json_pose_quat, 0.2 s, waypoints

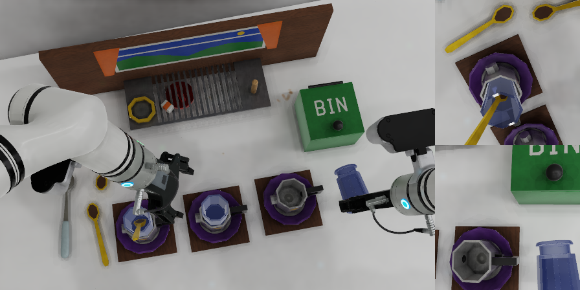R 298 -200 72, 15 21 -97, 7 -98 -20, 42. L 352 79 121, -7 -32 -94, 92 -38 6, 62. Camera 174 51 929, 29 -5 -96, -16 -99 0
{"right": {"position": [0.298, -0.200, 0.072], "rotation": [0.103, -0.991, -0.028, -0.077], "gripper": 0.042}, "left": {"position": [0.352, 0.079, 0.121], "rotation": [0.114, 0.822, 0.544, -0.121], "gripper": 0.062}}

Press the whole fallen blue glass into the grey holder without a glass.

{"right": {"position": [0.311, -0.187, 0.093], "rotation": [0.191, -0.975, 0.101, -0.056], "gripper": 0.000}, "left": {"position": [0.377, 0.122, 0.126], "rotation": [0.165, 0.729, 0.654, -0.114]}}
